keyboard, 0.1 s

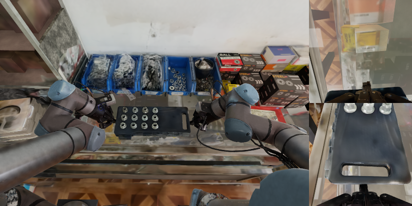R 192 699 328, -42 91 7, 2 -7 100, 0. L -192 698 336, 40 91 7, 1 -8 100, 0. Camera 759, 1 84 54, 100 -1 0

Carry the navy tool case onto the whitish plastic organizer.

R> a6 L> a6 s1
